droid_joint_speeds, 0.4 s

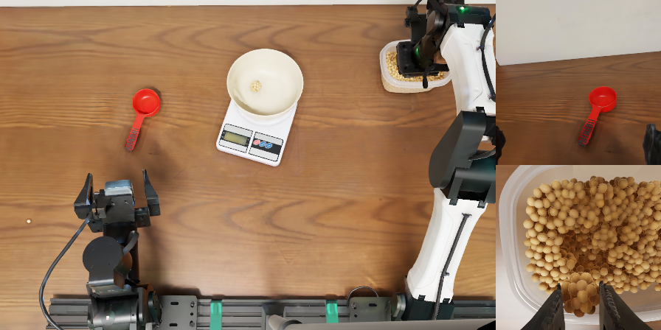R joints -7 135 122 -63 0 -9, 518 -307 98, 23 -4 -97, 4 -100 6, 20. L joints 6 1 1 -8 -4 9, 238 289 177, 98 18 -13, 15 -97 -17, 90. Camera 22 43 905, 32 1 -95, 1 -100 -1

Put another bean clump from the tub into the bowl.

[0.00, -0.01, -0.02, 0.01, 0.01, 0.00, 0.78, 0.00, 0.00, 0.00, 0.00, 0.00, 0.00, 0.00]
